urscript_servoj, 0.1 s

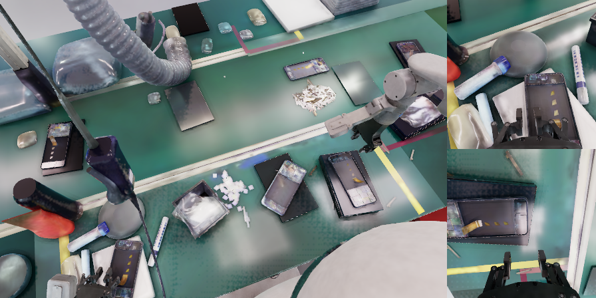R joints 133 76 -141 -105 11 27 79, 356 -394 118, 0 -4 -100, 100 -5 0, 38. L joints 63 30 -46 -125 -31 21 -41, 263 370 54, 73 -32 -60, -40 -92 1, 17. Camera 131 100 789, 44 -15 -89, -33 -94 0
servoj([2.3138, 1.3334, -2.4531, -1.8261, 0.1865, 0.4714, 1.3836]) # right
rq_move(116) # right
servoj([1.0923, 0.5276, -0.7975, -2.1816, -0.5348, 0.3649, -0.7146]) # left
rq_move(195) # left

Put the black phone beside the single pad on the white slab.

rq_move(112) # right
servoj([1.1543, 0.4946, -0.9474, -2.2510, -0.5939, 0.4171, -0.7836]) # left
rq_move(193) # left
